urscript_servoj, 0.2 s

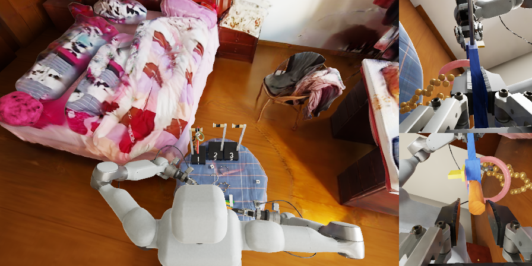R joints 31 -3 -131 105 98 -1 -72, 163 -177 233, 16 99 -1, 29 -6 -96, 31. L joints -19 -44 94 -92 -102 25 66, 266 -13 253, -49 -87 -10, -36 10 93, 10. Camera -100 -13 1442, 53 2 -84, 2 -100 -1
servoj([0.5397, -0.0541, -2.2944, 1.8401, 1.7147, -0.0189, -1.2653]) # right
rq_move(175) # right
servoj([-0.3277, -0.7726, 1.6376, -1.6112, -1.7810, 0.4307, 1.1556]) # left
rq_move(229) # left

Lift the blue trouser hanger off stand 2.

servoj([0.5469, -0.1866, -2.1752, 1.8231, 1.6139, -0.1732, -1.2768]) # right
rq_move(174) # right
rq_move(255) # left
